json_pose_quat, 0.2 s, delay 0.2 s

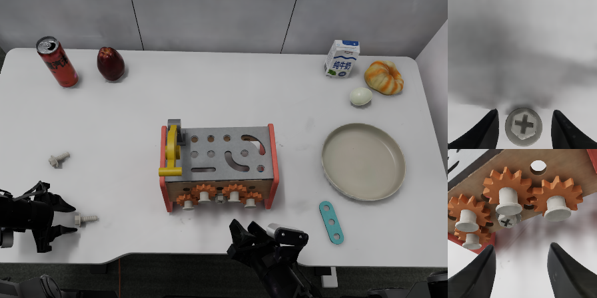R 159 -62 116, 77 42 -48, 6 -80 -60, 39. L 180 328 28, 12 -41 -91, 97 24 3, 40. Camera -2 -5 851, 41 -1 -91, 3 -100 3
{"right": {"position": [0.159, -0.062, 0.116], "rotation": [0.298, -0.853, 0.109, -0.413], "gripper": 0.039}, "left": {"position": [0.180, 0.328, 0.028], "rotation": [0.178, 0.604, 0.767, -0.124], "gripper": 0.040}}

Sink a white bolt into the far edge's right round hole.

{"right": {"rotation": [0.298, -0.854, 0.110, -0.413], "gripper": 0.038}, "left": {"position": [0.181, 0.326, 0.021], "rotation": [0.171, 0.604, 0.766, -0.136]}}
